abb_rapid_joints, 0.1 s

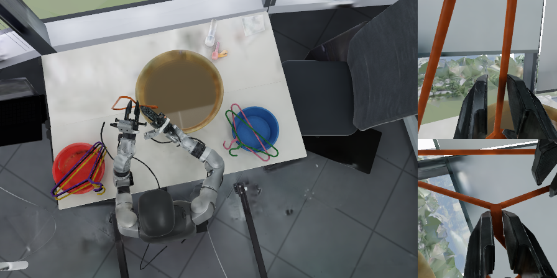R joints -76 -39 54 11 -12 3 -19, 431 11 326, 68 61 41, -23 -35 91, 10. L joints -74 17 -3 -9 -34 49 17, 430 27 402, 90 -34 28, -35 -94 -2, 17. Camera 25 -171 1478, 20 -4 -98, -20 -98 0
T_ROB_R: MoveAbsJ [-75.6,-39.3,53.6,11.4,-12.4,3.3,-18.7], vmax, fine, tool0;
T_ROB_R: g_MoveTo 10.2;
T_ROB_L: MoveAbsJ [-73.8,17.4,-2.7,-9.5,-33.5,49.2,16.9], vmax, fine, tool0;
T_ROB_L: g_MoveTo 17.3;

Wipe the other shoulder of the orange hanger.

T_ROB_R: MoveAbsJ [-75.4,-39.3,53.8,11.8,-12.0,2.6,-18.1], vmax, fine, tool0;
T_ROB_R: g_MoveTo 0.0;
T_ROB_L: MoveAbsJ [-70.7,16.7,-5.9,-5.2,-26.9,29.6,10.2], vmax, fine, tool0;
T_ROB_L: g_MoveTo 17.1;
